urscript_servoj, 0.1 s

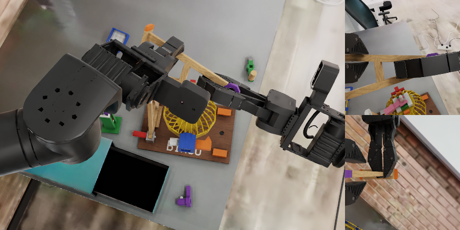R joints -52 -75 57 -133 -123 4 5, 451 -25 366, 45 89 -2, 62 -33 -71, 35. L joints -141 41 -113 -123 32 40 -42, 505 35 385, 64 -31 -70, -55 46 -70, 13. Camera 154 42 1013, 33 0 -94, -1 -100 0
servoj([-0.9120, -1.3098, 0.9931, -2.3157, -2.1512, 0.0730, 0.0816]) # right
rq_move(173) # right
servoj([-2.4600, 0.7228, -1.9666, -2.1503, 0.5566, 0.6961, -0.7342]) # left
rq_move(225) # left

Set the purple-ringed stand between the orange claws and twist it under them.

servoj([-0.9168, -1.2977, 0.9937, -2.3105, -2.1488, 0.0767, 0.0722]) # right
rq_move(175) # right
rq_move(255) # left
